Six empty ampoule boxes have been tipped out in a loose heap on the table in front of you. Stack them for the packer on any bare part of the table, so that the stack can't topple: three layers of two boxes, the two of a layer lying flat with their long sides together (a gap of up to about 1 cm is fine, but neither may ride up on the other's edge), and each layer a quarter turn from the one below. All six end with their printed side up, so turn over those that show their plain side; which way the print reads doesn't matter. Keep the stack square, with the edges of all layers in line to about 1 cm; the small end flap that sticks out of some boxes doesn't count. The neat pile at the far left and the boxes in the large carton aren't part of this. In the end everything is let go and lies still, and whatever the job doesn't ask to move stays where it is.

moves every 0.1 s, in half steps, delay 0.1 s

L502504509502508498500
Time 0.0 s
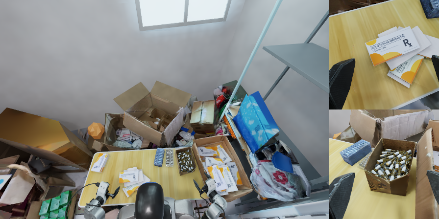C548 R548727310455527585589504545083e539734245 L412731300526561575595498469082e416727237

L504508519505514497500
L507512526505520495500
L507514526505520495500e491492502
L507514526505522497500e488486500
L510510529507524495500
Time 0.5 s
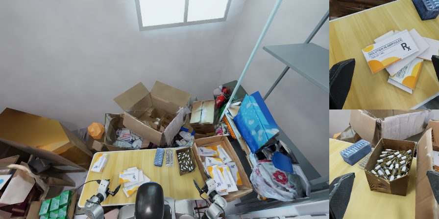C548 R548727310455527585589504545083e539734245 L412734305537557573591496458082e415727239

L510510531509524496500
L510510529507522495500
L509512526507522495500
L507512526505522497500e483486515
L507512526505522497500e481482514
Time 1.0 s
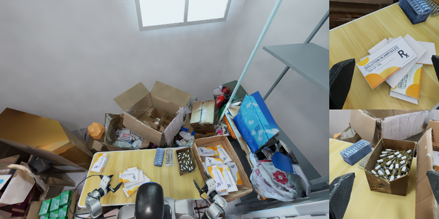C548 R548727310455527585589504545083e539734245 L414737311550552569583495444082e413726243

L511508527507524495500
L510508529509522494500
L509508526509522496500
L507510524507522497500e484488527
L507510526507522497500e482484529
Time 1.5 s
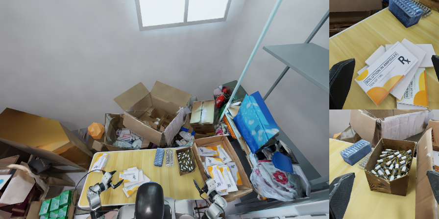C548 R548727310455527585589504545083e539734245 L416740317562547563573495432082e410725249

L509508526507522495500
L510506529509522494500
L509506526509522494500
L505508524507522497500e489488545
L503512523507522497500e489484545
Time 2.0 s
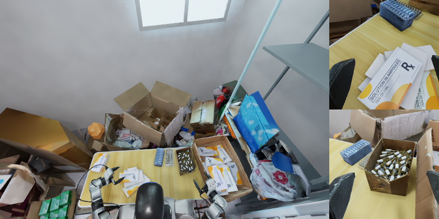C548 R548727310455527585589504545083e539734245 L417742323573541554561496421082e408724258

L507510524507522495500
L509508524507520495500
L506508520506520499500
L505512515503518507500
L507510514502518509500
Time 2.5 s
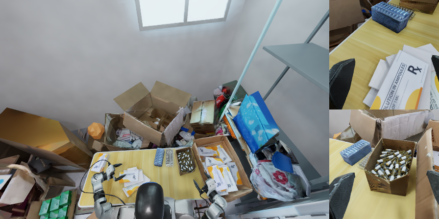C548 R548727310455527585589504545083e539734245 L419746328581539544548497412082e407722268

L509506508503516517500
L509504504501514523500
L512504500500512529500
L513502498499512536500
L513502495496510540500e480454480
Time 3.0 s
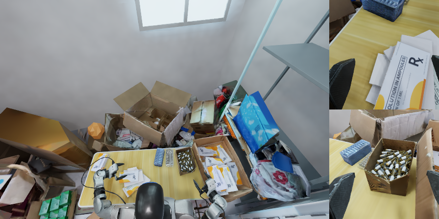C548 R548727310455527585589504545083e539734245 L421749327577553534539502408082e405717270

L515500495497510542500e477446481
L520498494498510540500
L524500495498510538500
L518500493497508542500
L514502493497508544500
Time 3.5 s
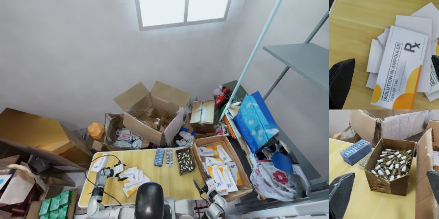C548 R548727310455527585589504545083e539734245 L423751324558577526531509405082e402708266

L512502492497508544500
L511502494497506542500
L506498499500504531500
L504500499498504528500
L500500500498504528500
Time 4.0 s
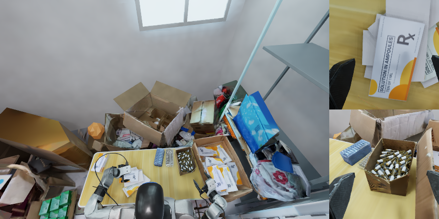C548 R548727310455527585589504545083e539734245 L426753322537591520524511404082e401703267

L502498500500504531500
L501502496498504528500
L502500498499504526500
L500500500501504527500
L500500502501502523500
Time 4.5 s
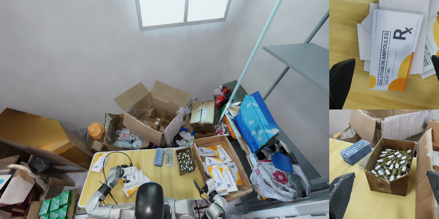C548 R548727310455527585589504545083e539734245 L427754320519597516518512402082e402704271

L498500502501502523500
L500500502502502521500
L499500504501504523500
L499500504501504523500
L499498506502502519500
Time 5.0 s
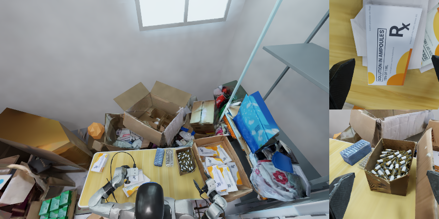C548 R548727310455527585589504545083e539734245 L427756319505599513513513402082e403705275

L497498504502502519500
L497498505502502519500
L499498506502504521500
L499500506502504521500
L499500506502504519500
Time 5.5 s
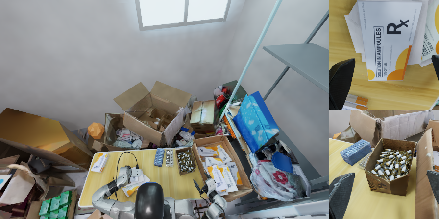C548 R548727310455527585589504545083e539734245 L427758318492599511509511401082e405706280

L499496506504502511500e507486518
L498494508505500505500e502484511
L501494504
L503496505
L502490509
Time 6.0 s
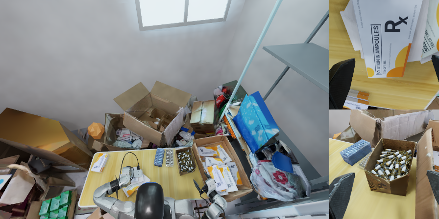C548 R548727310455527585589504545083e539734245 L427758318487599510509511401082e406705283

L502490511
L500492508
L501496506
L499498504
hold
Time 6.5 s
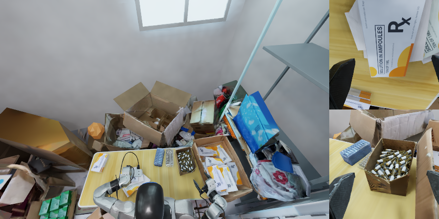C548 R548727310455527585589504545083e539734245 L427757319487598512508513401082e406705283

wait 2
L500510502496500499500
L501520506494500499500
L501528506490500500500
L500532502488500500500
L500532502488500500500
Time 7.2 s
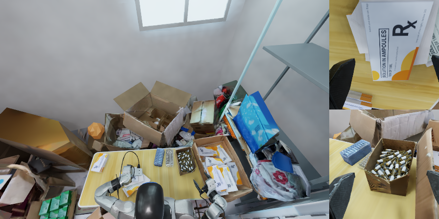C548 R548727310455527585589504545083e539734245 L427760321487599509508510401082e407706285

L501532504490500500500
L502534502492500500500
L500532500e506504509
L499524496e503500505
L501518486
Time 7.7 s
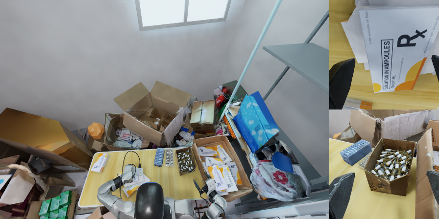C548 R548727310455527585589504545083e539734245 L428766322487599506507507401082e409709287

L501512484
L504508482
L503508486502500498500
L502510492508500500500
L500510498512498500500
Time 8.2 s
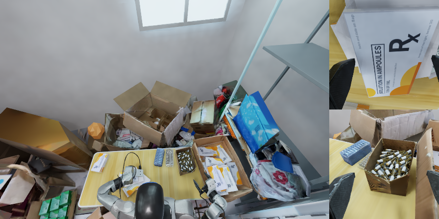C548 R548727310455527585589504545083e539734245 L428768320487599507507508401082e408709286

L501506504514498501500
L501504506512500500500
L502504509508500500500
L501502506506500501484
L500502502502500500484
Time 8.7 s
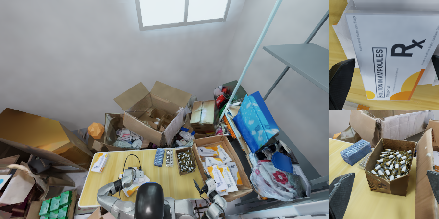C548 R548727310455527585589504545083e539734245 L428769321487598515508516402076e408711284

L498502500500500500491
L500502498500500500491
L500502498500500500491
hold
L501492496
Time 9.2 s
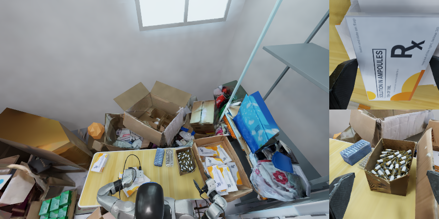C548 R548727310455527585589504545083e539734245 L428769321487598515508516402075e408710285

L499480496
L520454494
L540434494
L574426487498512502490
L593430476495522503490
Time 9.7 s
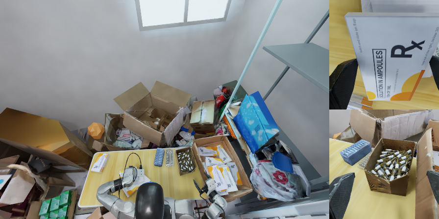C548 R548727310455527585589504545083e539734245 L434758321487598517507518402075e410706289

L591442474495528505490
L573456472493528507490
L548474477493528507490
L534482484494528507490
L527490489497530505490
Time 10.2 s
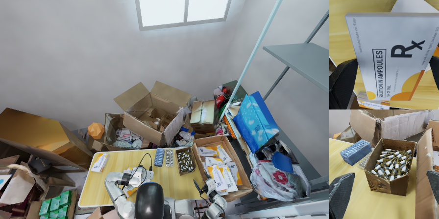C548 R548727310455527585589504545083e539734245 L450748318488598517484515402075e420698301

L528492493497532505490
L530500494497532505490e520476514
L532504494497532505490e523474515
L528514485493532507490
L525518487493532507490
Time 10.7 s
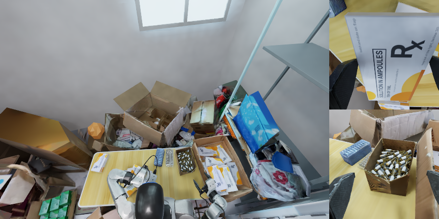C548 R548727310455527585589504545083e539734245 L456747317490598519461514409075e424695304

L526516491495532505490
L528516493497532505490
L527516495499532506490
L527516497499532506490
L526514501499532506490
